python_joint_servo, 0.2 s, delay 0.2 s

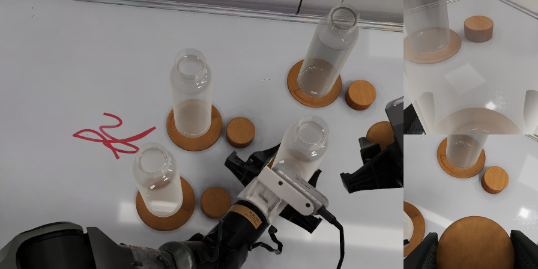R joints 7 71 -42 7 23 -27, 330 -258 202, 63 13 -76, 40 -90 18, 49. L joints -66 134 -71 -44 -47 24, 326 -161 77, 77 -54 -34, -57 -82 1, 62. Camera 68 -36 855, 35 3 -94, 9 -100 0
right.servo_j([0.126, 1.237, -0.725, 0.125, 0.399, -0.473])
right.gripper.move(0.049)
left.servo_j([-1.156, 2.331, -1.238, -0.769, -0.822, 0.425])
left.gripper.move(0.062)

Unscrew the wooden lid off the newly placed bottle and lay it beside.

right.servo_j([0.115, 1.350, -0.517, -0.175, -0.018, -0.202])
right.gripper.move(0.035)
left.gripper.move(0.045)
